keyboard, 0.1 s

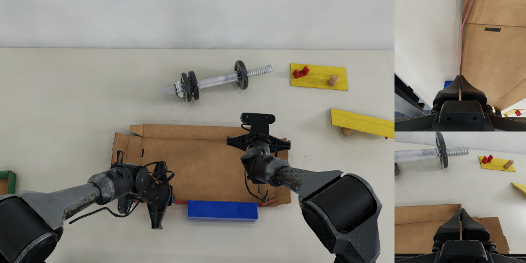R 185 860 389, 19 73 66, 98 -14 -13, 2. L -62 869 203, 32 95 1, 2 -2 100, 3. Camera 909, 1 91 42, 100 -1 0

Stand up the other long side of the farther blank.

R> x2 L> x3
